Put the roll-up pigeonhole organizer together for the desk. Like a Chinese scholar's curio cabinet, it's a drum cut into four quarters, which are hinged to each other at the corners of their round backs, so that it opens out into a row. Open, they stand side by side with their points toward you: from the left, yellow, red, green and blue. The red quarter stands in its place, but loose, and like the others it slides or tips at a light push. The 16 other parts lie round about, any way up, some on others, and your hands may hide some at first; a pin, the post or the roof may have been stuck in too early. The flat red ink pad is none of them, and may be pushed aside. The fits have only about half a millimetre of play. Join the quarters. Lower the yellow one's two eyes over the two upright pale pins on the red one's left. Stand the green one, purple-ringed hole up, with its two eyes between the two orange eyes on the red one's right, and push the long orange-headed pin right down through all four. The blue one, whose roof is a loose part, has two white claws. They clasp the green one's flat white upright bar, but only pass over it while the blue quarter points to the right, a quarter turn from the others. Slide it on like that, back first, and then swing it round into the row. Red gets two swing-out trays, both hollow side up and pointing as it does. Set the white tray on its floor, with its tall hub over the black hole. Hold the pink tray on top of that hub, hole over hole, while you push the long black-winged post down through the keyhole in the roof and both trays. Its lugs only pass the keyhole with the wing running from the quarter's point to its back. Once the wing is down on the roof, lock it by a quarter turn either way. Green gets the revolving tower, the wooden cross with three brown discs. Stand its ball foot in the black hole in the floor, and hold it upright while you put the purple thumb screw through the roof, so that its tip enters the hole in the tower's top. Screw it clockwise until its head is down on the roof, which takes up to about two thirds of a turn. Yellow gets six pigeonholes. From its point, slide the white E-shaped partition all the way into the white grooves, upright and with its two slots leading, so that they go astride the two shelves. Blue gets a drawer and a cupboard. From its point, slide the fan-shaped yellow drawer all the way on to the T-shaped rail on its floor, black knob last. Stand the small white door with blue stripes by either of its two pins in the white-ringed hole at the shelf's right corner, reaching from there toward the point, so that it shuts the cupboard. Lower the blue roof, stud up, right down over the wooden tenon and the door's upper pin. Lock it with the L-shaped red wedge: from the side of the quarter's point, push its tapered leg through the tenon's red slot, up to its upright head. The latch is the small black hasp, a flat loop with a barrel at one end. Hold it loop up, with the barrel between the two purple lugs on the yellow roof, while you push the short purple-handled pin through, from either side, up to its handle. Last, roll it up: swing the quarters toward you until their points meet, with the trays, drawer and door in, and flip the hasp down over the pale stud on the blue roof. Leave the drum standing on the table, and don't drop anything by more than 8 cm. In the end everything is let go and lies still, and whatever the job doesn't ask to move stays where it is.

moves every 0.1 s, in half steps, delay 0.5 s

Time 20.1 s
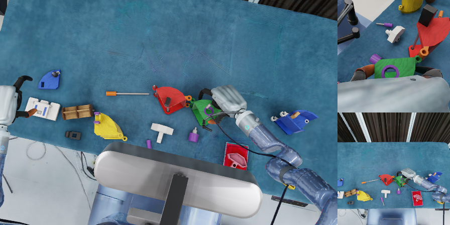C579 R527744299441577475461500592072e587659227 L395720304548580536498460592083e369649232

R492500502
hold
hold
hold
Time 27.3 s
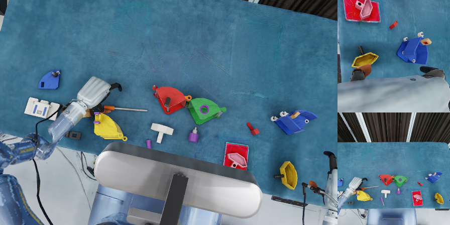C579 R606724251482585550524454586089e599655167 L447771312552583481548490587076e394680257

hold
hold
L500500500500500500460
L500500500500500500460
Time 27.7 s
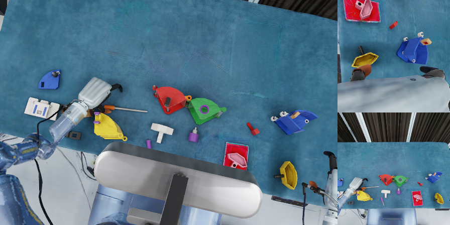C579 R606724251482585550524454586089e599655167 L447773312552583480549490587076e395682256

L500502500500500500480
hold
L501504504
L502504508
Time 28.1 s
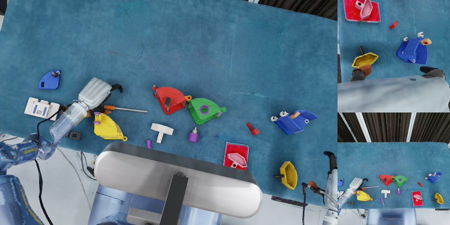C579 R606724251482585550524454586089e599655167 L447773312552583480549490587070e395682256

L503504512
L505504513
L503502514
L503502512500500498500
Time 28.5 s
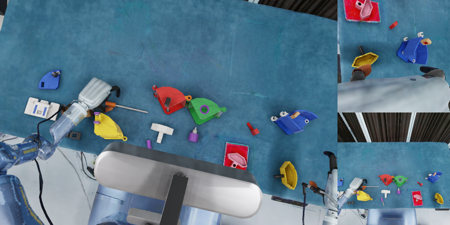C579 R606724251482585550524454586089e599655167 L447773312552583480549490587039e396683256

L503502514
L505502513
L505502513
L503502514502500500500
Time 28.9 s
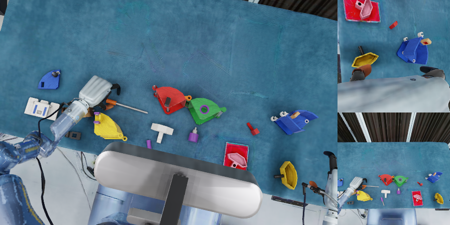C579 R606724251482585550524454586089e599655167 L448774314552583480549490587039e397684257

L503502514
L505502513
L505502513
L503502512500500498500
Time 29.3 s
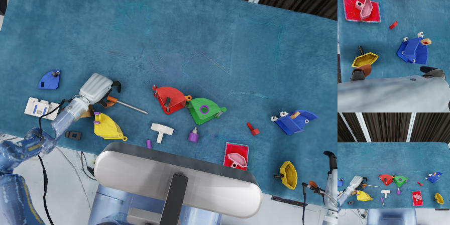C579 R606724251482585550524454586089e599655167 L448774317553582480548490587039e399685257

L502502508
hold
L500500500
hold
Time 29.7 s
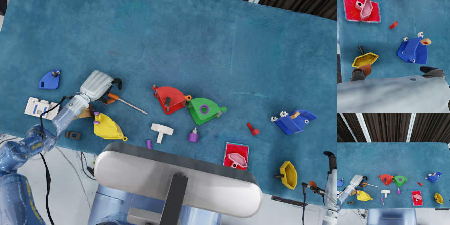C579 R606724251482585550524454586089e599655167 L449774320554582481548489587039e400686257

hold
hold
L498500500502500508492
L496500499504502516492
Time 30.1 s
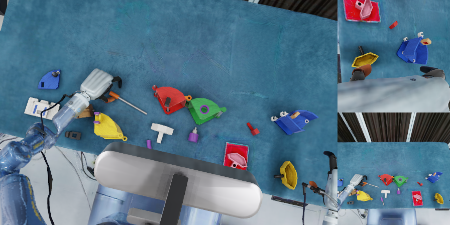C579 R606724251482585550524454586089e599655167 L449774321555582481548488587039e401687257

L494500499500500518500
L492498502502500518500
L490496500502500518500
L490496500502500518500
L490496502502500518500
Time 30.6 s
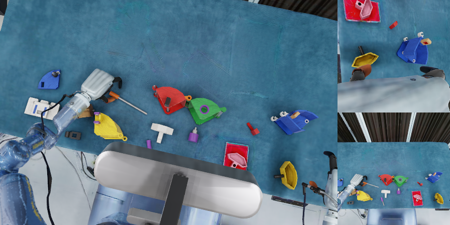C579 R606724251482585550524454586089e599655167 L449774320549585482550490586033e401685258

L492498502502500518500
L490500500502500510500
L490502500
L488502503
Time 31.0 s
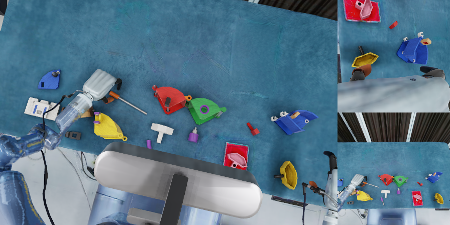C579 R606724251482585550524454586089e599655167 L447775320538591483552495585033e399680260

L494502501
L494502501
L494502501
L494502501
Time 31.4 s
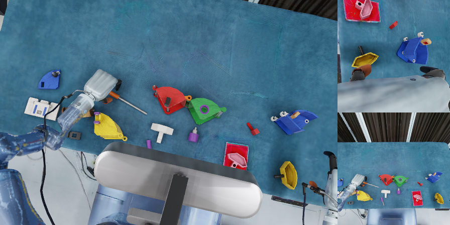C579 R606724251482585550524454586089e599655167 L446775320528594484553499585033e398677261

L494502501
L494502501
L494502501
L494502501
L494502501500498502470
L494502501500498502470
L498500500500498500492
L500500500500500500492
L500500500500500500492
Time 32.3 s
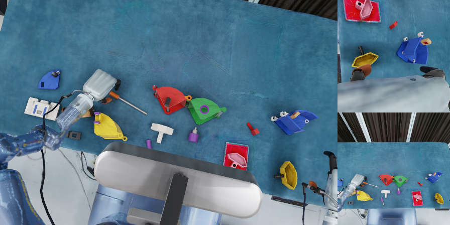C579 R606724251482585550524454586089e599655167 L445775320529594484553498585033e398677261

hold
hold
hold
hold
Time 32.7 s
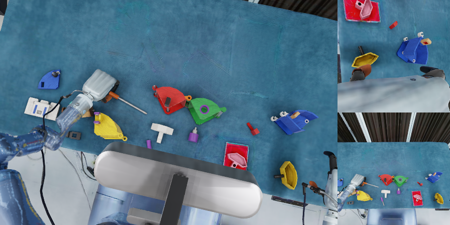C579 R606724251482585550524454586089e599655167 L445775320528595484552499585013e398677261

L500482502
L502466502
L513440503504506501492
L523426503507510505492
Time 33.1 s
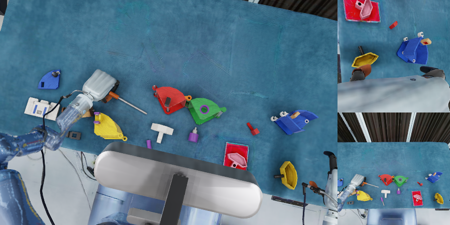C579 R606724251482585550524454586089e599655167 L445775320528595484553499585013e398677261

L540406503513518505492
L552392503516524507492
L560384503519528510492
L562380502521528510492
L564380500521530510492
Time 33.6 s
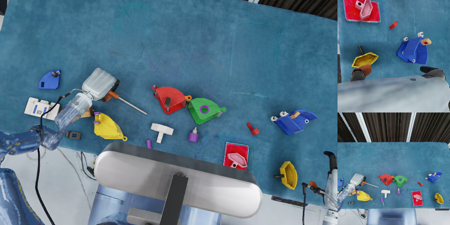C579 R606724251482585550524454586089e599655167 L446768319525596485555499584013e396670263

L564380500521530512492
L566382500523532513492
L567384497525532513492
L573392496532532515492
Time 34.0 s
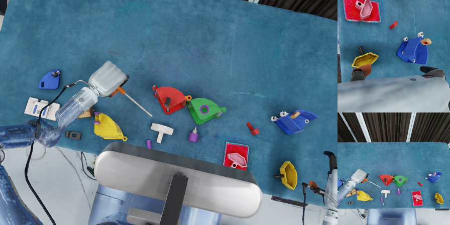C579 R606724251482585550524454586089e599655167 L456748319517598492569494572014e397654266

L578398493539530518492
L583418485543528519492
L584434483549528518492
L581458480551524517492
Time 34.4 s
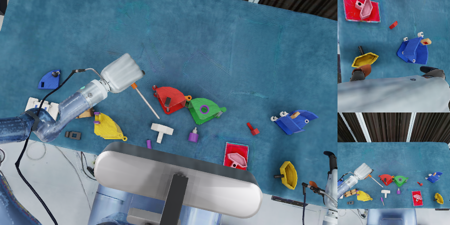C579 R606724251482585550524454586089e599655167 L469725319508600505583491555014e401636266

L577476478551522515492
L572494473548520514492
L568502476550518513492
L566512475548516514492
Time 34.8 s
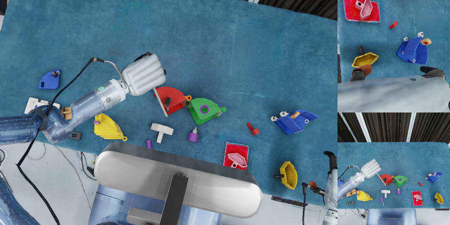C579 R606724251482585550524454586089e599655167 L484707318497594535594491532014e409626265

L565512477548516514492
L555512479541514511492
L547510483535512509492
L534508488526508504492
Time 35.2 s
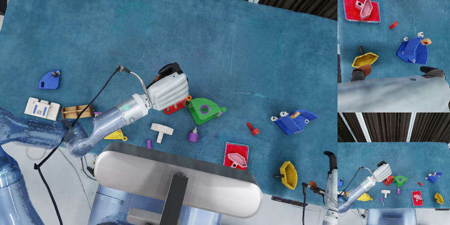C579 R606724251482585550524454586089e599655167 L499701315494572569599495515014e421630270

L526506490517506502492
L513502495509504502492
L505498497
hold
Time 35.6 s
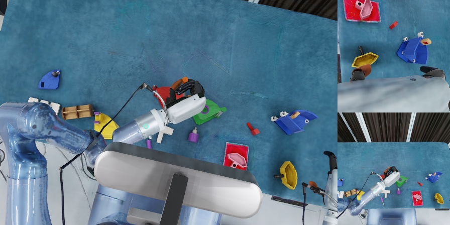C579 R606724251482585550524454586089e599655167 L511703311496542591600503503014e434642274

hold
L501500496
L503502493
L502506489500500498492
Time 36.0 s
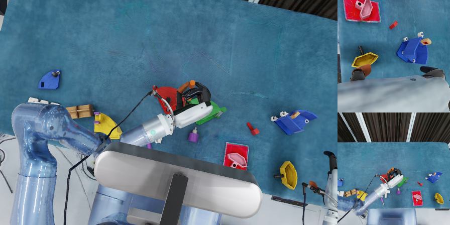C579 R606724251482585550524454586089e599655167 L514704310498535594600504501014e438646274

L502506489
L501504494
hold
hold
hold
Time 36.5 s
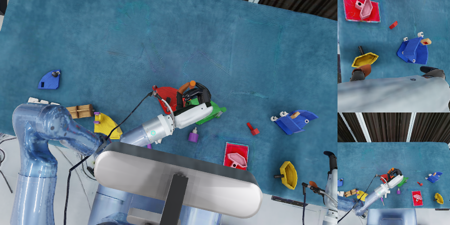C579 R606724251482585550524454586089e599655167 L514704310498534594600504501014e438646274

L502504498
L504506499
L504506499
L502506502
L500506500
L500506500
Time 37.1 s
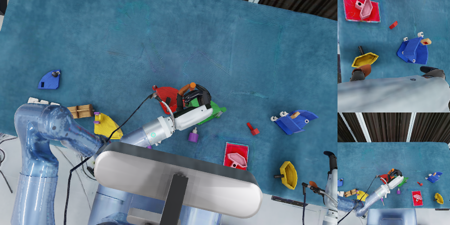C579 R606724251482585550524454586089e599655167 L514705308498534594600503501014e439648275

L500508500
L500510500
L500512500
L502512498
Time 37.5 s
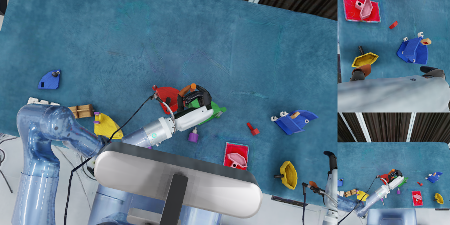C579 R606724251482585550524454586089e599655167 L514706308498535594600504501014e439649275

L502514498
L500514498
L500514500
L500514500
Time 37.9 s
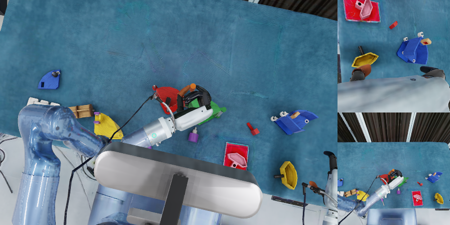C579 R606724251482585550524454586089e599655167 L514707309498534594600503501014e439650275

L500508500
L500504500
hold
hold
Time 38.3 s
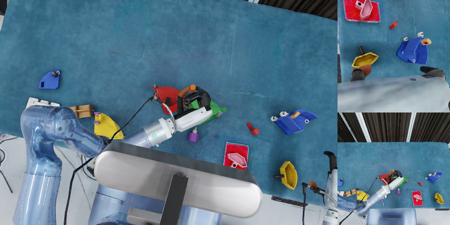C579 R606724251482585550524454586089e599655167 L514710308498534594600503501014e439652275

L500506498502504498492
L500512498502508498492
L500512498500506500492
L502512500
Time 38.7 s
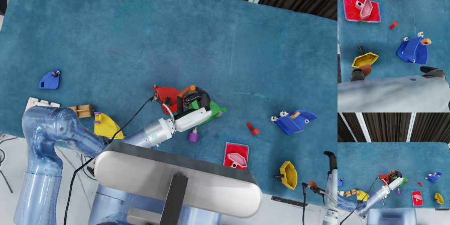C579 R606724251482585550524454586089e599655167 L514711308498534594600503501014e439654275

L502514500
L500514500
L500512498
L500514500
L500512500
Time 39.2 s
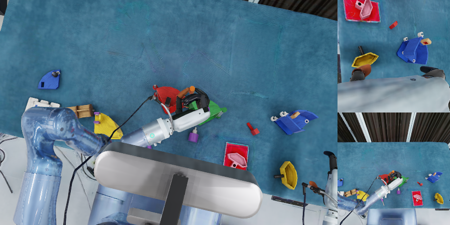C579 R606724251482585550524454586089e599655167 L514713308502534594600502498014e439656275

L500512500
L500514500
L500514500
L500514500
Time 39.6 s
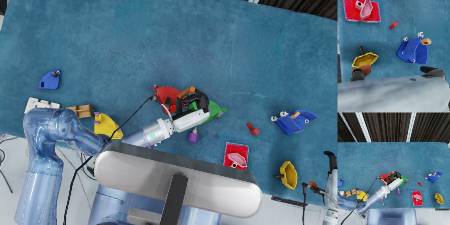C579 R606724251482585550524454586090e599655167 L514715308502534594600502497014e439657274

L500514500
L500512500
L500512500
L500512500
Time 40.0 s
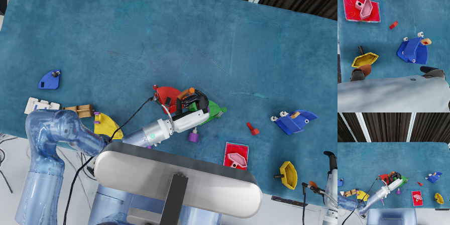C579 R606724251482585550524454586090e599655167 L514718308502534594600503497014e439660274

L500512500
L500512500
L500514500
L500512500
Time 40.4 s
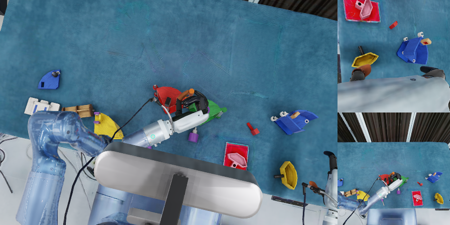C579 R606724251482585550524454586090e599655167 L514720308502534594600503497014e439662274

L500512498
L500512498
L500512500
L500512500
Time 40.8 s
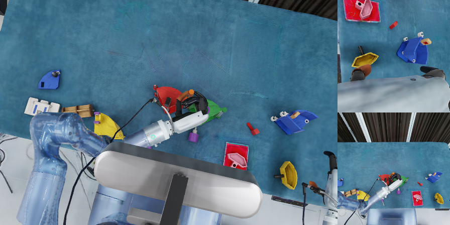C579 R606724251482585550524454586090e599655167 L514722308502534594600503497014e439664273

L500514500
L500514500
L502514500
L502514500
